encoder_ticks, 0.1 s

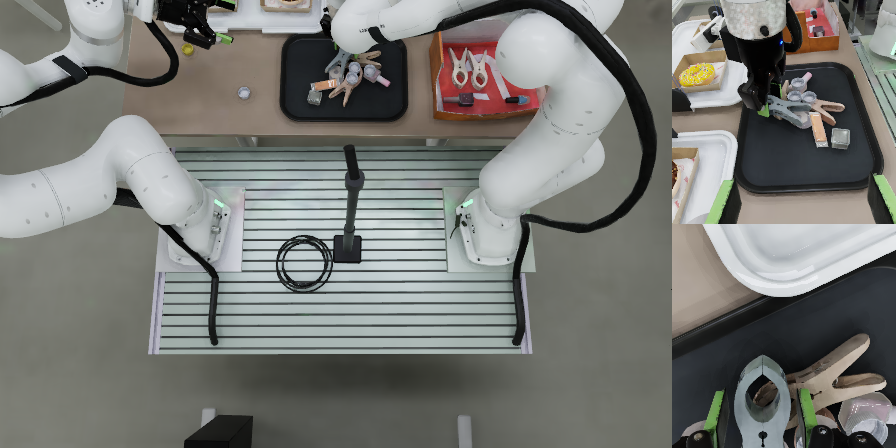R joints 22 13 24 -121 -12 134 80, 408 -9 40, 4 -2 -100, -44 -90 0, 52. L joints -54 -58 59 -157 -21 127 96, 352 251 216, -2 -90 -44, -100 2 0, 88. Camera -315 8 1108, 22 1 -98, 1 -100 -1
2293,2194,2321,666,1909,3569,2961,52,1429,1387,2719,257,1813,3498,3143,88

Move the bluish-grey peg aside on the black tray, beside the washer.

2294,2195,2319,664,1905,3574,2963,52,1429,1387,2719,257,1813,3498,3143,88
